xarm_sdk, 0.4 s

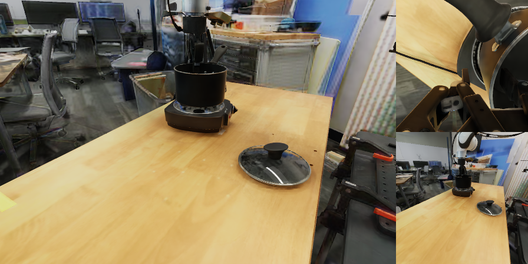R 725 -62 165, 0 -1 -100, -77 64 0, 44. Camera 245 587 331, 52 -73 -45, -81 -59 1
arm.set_servo_cartesian([725.4, -62.5, 164.9, -179.7, -0.6, -129.8])
arm.set_gripper_position(422)

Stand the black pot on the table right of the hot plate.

arm.set_servo_cartesian([728.1, -59.4, 166.4, -180.0, 0.1, -128.1])
arm.set_gripper_position(420)
